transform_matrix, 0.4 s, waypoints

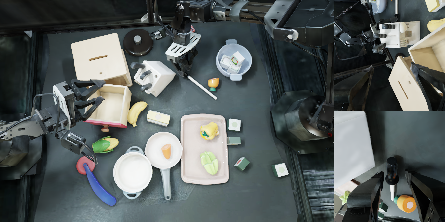R 216 -106 21, -47 0 -88, 67 -65 -36, 32. L 102 142 181, 46 -78 -43, -29 33 -90, 60. Camera -97 -12 714, 24 -3 -97, -9 -100 1
right matrix: 0.574 0.673 -0.467 0.216 0.761 -0.648 0.000 -0.106 -0.303 -0.356 -0.884 0.021; gripper: 0.032
left matrix: -0.841 -0.288 0.459 0.102 -0.536 0.326 -0.779 0.142 0.075 -0.901 -0.428 0.181; gripper: 0.060

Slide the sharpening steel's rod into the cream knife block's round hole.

right matrix: 0.558 0.683 -0.472 0.211 0.771 -0.637 -0.011 -0.105 -0.309 -0.358 -0.881 0.017; gripper: 0.000
left matrix: -0.842 -0.291 0.454 0.102 -0.534 0.324 -0.781 0.142 0.080 -0.900 -0.428 0.182
